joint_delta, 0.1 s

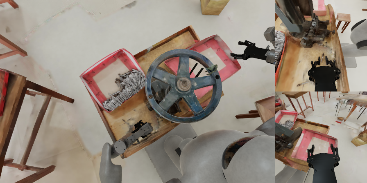R joints -26 41 57 -119 16 57 69, 360 -421 227, 74 32 -59, 40 -92 0, 71. L joints 22 68 9 -121 -20 13 -52, 243 157 30, 8 -71 -70, -99 -11 0, 22. Camera 273 201 1014, 17 -10 -98, -48 -88 0

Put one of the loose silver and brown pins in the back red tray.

L460466549503527518503499
